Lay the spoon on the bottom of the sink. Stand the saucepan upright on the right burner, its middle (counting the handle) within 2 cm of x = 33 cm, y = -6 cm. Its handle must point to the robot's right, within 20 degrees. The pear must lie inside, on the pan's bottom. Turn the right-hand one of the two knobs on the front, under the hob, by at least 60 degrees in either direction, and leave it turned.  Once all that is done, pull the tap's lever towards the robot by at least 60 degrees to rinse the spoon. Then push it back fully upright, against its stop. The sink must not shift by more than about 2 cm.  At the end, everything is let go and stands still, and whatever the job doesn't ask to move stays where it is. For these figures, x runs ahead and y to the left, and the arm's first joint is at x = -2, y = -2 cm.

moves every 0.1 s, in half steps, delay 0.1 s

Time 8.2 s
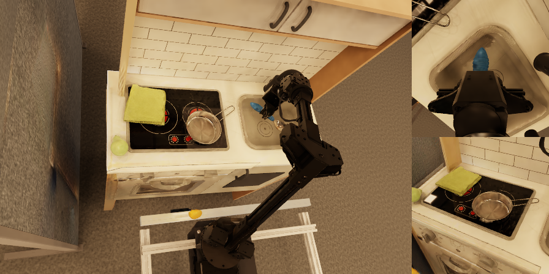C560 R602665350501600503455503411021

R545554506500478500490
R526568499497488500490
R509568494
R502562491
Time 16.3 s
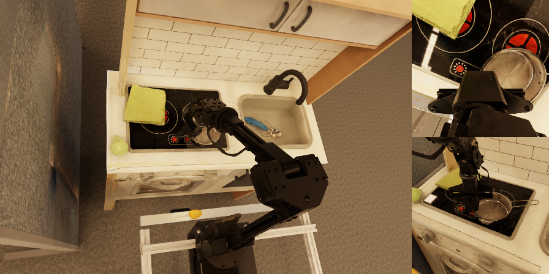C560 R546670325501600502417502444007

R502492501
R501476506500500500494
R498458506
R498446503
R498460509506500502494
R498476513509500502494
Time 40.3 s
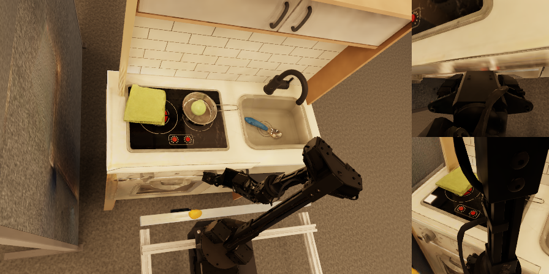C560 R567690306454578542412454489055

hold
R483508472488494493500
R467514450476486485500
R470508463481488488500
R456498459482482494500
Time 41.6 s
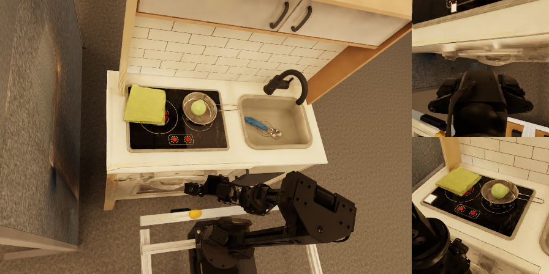C560 R552676295452582532412454485055

R539448524528524486500
R548448529528526483500
R555448534527526480500
R555448536524528481500
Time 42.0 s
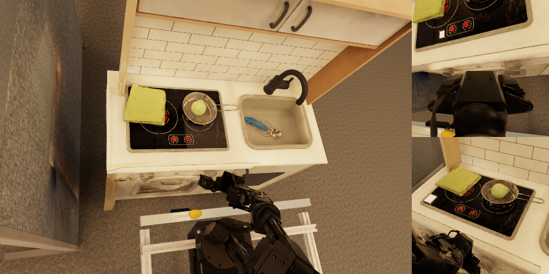C560 R559668299464579549407463492055

R544450551521522488500
R532456561518514496500
R523462562517512500500
R514474565514510505500
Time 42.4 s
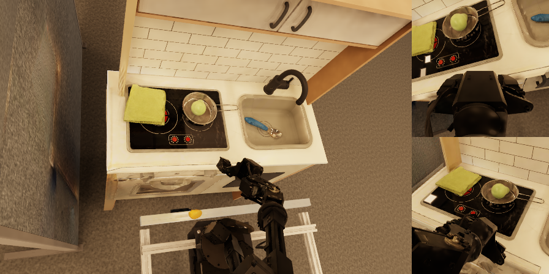C560 R569657310479572566405469503055

R510484570510508507500
R509488572508508506500
R502496544505502504500
R503504542502504507500
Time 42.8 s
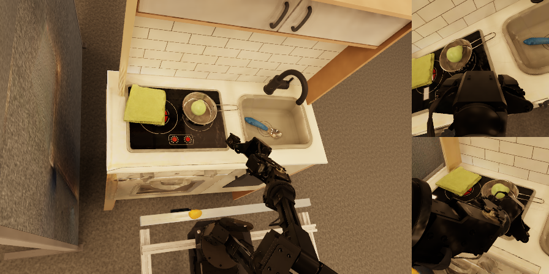C560 R572654323482566573407465508055

R510504560503510510500
R512506571503512510500
R502508544502506507500
R503512542503502510500
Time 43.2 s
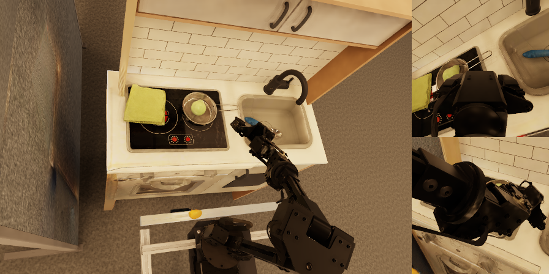C560 R576654334484563576410459515055

R508516559505504514500
R512520571505508516500
R500516543503502510500
R508518539506500509500
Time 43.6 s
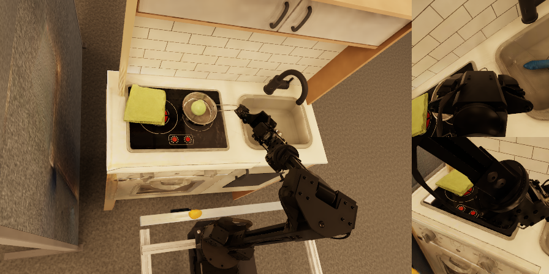C560 R579657343484560579414452519055

R522518551509502514500
R532526561508504516500
R523520540504504511500
R530520533508498513500
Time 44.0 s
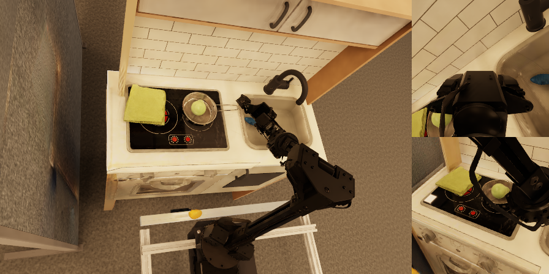C560 R582660353479554582418444516055

R543520540514490518500
R553526540512490517500
R559528512502488514500
R564526491496480512500
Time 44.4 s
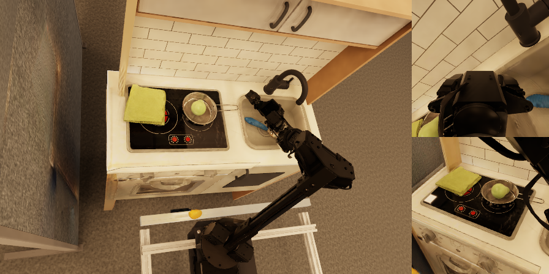C560 R590663360468544584424436505055

R565520486496484512500
R566518479490490510500
R564516471483488510500
R566512469481488506500
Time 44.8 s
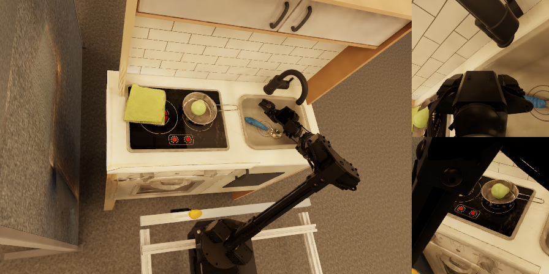C560 R604668356453548575429430500055

R567508470481496506500
R569502474478502506500
R571498476478504506500
R544498485488502503500
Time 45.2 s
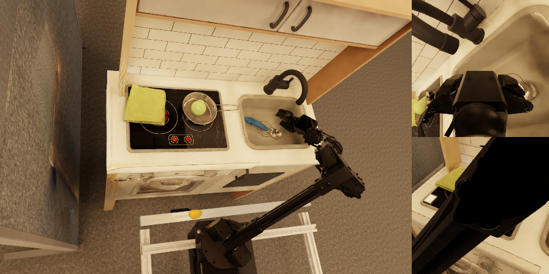C560 R616668351451556567431428510055

R544488495490510503500
R553480500485516506500
R562472501486516505500
R556464519488522509500
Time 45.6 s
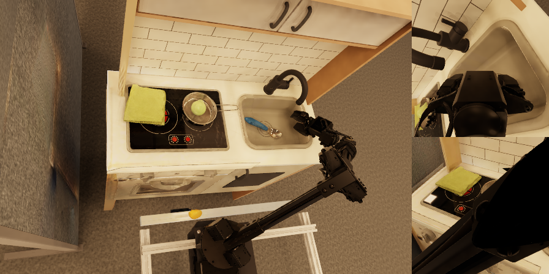C560 R627665350455561565435428522055

R549454542489526512500
R513462560492518511500
R480476570494510508500
R463486572493508510500
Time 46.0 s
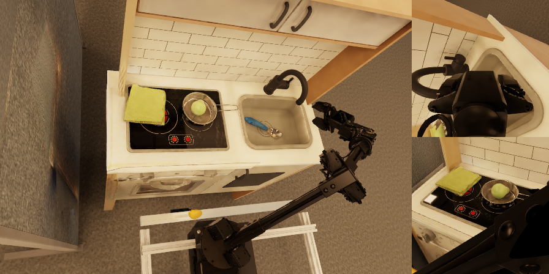C560 R637657357462562569449424540055

R463490560496502505500
R462496547497498500500
R467502540496498502500
R468504536496498502500
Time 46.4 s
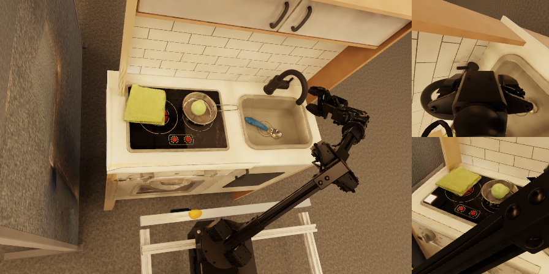C560 R632655366462563568452424543055

R466504535
R470502530497498500500
R477502520
R481502518
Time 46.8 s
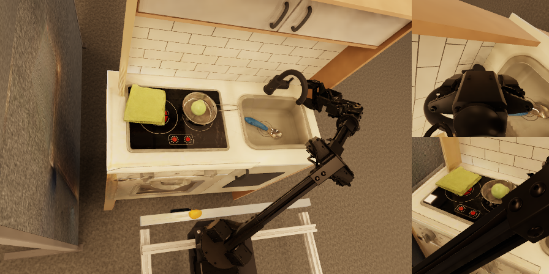C560 R628656370461564567452424544055

R481502518
R481502518
R477504520
R477504520497496500500
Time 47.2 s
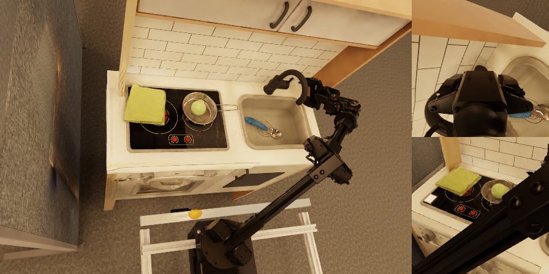C560 R627656372461564567452424545055

R480502517
R482502514
R484500511
R487502508
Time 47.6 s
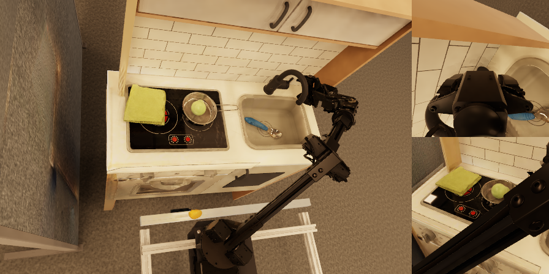C560 R626656373461564566452425545055

R487500508
R487500508
R488500506
R492500504
hold
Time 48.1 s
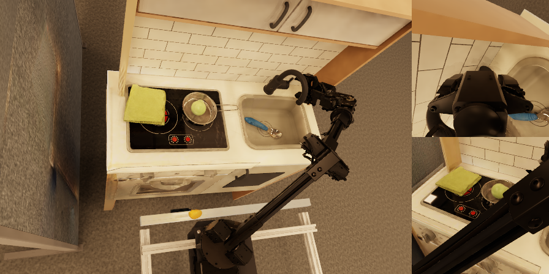C560 R624656374460564565451425545055

hold
hold
R496506515
R491510528
R491516526
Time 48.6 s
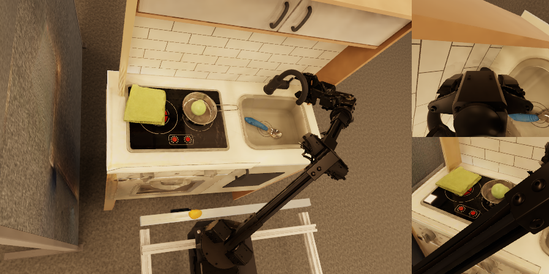C560 R624657375461564566452425545055

R490516517
R497514508
R504510501
R503510500502502501494
